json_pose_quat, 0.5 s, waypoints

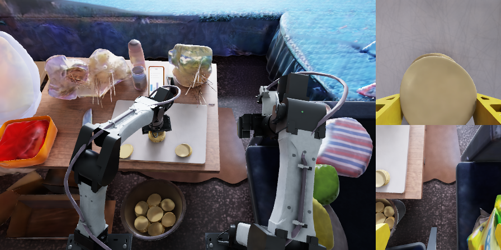R 272 -276 326, 45 -2 -89, -1 -100 2, 94. L 433 61 85, 33 6 -94, 17 -99 -1, 58. Camera -85 -40 880, 56 -3 -83, -1 -100 3
{"right": {"position": [0.272, -0.276, 0.326], "rotation": [0.009, 0.972, -0.002, 0.234], "gripper": 0.094}, "left": {"position": [0.433, 0.061, 0.085], "rotation": [0.017, -0.982, -0.082, -0.172], "gripper": 0.058}}

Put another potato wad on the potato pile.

{"left": {"position": [0.420, 0.072, 0.137], "rotation": [0.004, -0.984, -0.053, -0.172], "gripper": 0.086}}
